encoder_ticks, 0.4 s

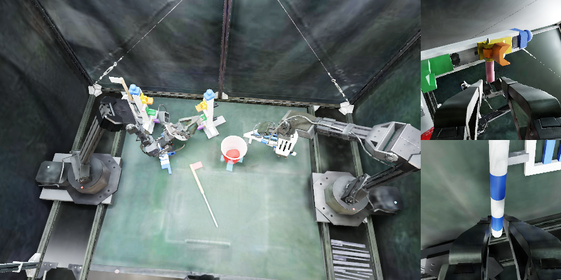R joints -36 -1 34 -3 68 -15, 165 -279 75, -8 -24 -97, 94 -34 0, 13. L joints 29 37 47 177 110 94, 236 81 157, 49 -76 42, -28 32 91, 23. Camera -229 14 984, 42 2 -91, 8 -100 1
1633,2035,2439,2012,2819,1873,13,2377,2472,2587,4064,3296,3119,23

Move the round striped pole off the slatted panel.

1704,2052,2509,2022,2741,1924,0,2377,2472,2587,4064,3296,3119,24
